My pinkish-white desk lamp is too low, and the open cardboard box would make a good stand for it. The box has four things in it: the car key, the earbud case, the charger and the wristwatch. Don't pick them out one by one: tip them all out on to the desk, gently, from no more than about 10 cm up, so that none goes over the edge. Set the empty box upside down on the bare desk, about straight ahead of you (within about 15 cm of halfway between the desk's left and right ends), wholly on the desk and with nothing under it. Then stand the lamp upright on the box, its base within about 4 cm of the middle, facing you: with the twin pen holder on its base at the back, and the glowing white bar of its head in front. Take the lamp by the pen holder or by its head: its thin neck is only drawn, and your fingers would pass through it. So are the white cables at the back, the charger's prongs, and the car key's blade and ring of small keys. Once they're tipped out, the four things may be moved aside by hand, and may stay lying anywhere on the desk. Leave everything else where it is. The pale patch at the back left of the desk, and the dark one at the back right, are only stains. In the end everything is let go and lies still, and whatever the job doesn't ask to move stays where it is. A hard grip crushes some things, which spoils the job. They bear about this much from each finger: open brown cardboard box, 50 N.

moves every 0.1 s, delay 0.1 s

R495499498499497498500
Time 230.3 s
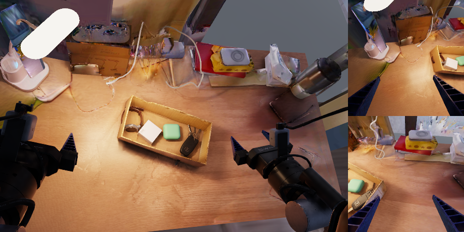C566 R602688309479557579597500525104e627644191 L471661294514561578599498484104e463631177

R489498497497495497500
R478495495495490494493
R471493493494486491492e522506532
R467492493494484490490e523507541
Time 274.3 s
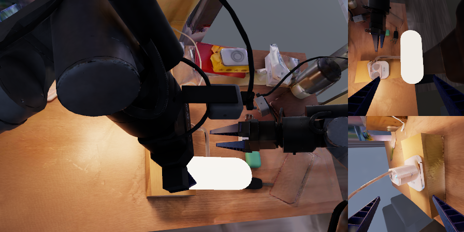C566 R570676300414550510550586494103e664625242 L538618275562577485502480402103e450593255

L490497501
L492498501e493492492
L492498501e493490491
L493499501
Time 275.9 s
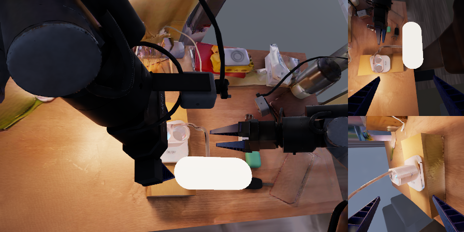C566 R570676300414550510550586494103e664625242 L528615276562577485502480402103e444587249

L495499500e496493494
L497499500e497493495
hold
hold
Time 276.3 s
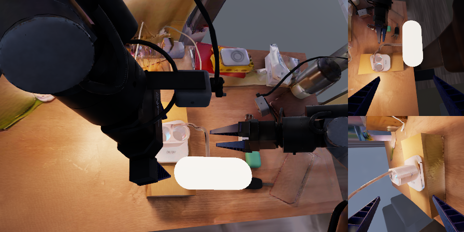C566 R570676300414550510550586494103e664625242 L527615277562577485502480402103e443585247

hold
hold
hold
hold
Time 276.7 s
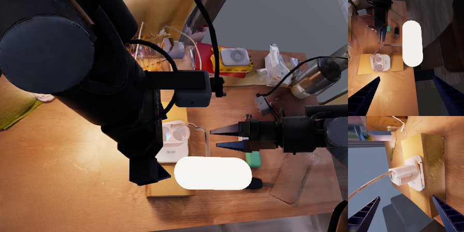C566 R570676300414550510550586494103e664625242 L527615277562577485502480402103e443585247

hold
hold
hold
hold
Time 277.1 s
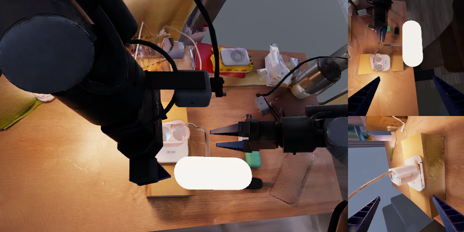C566 R570676300414550510550586494103e664625242 L527615277562577485502480402103e443585247

hold
hold
hold
hold
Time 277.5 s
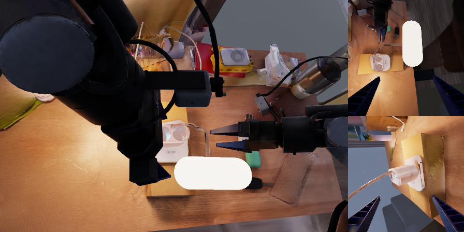C566 R570676300414550510550586494103e664625242 L527615277562577485502480402103e443585247

done
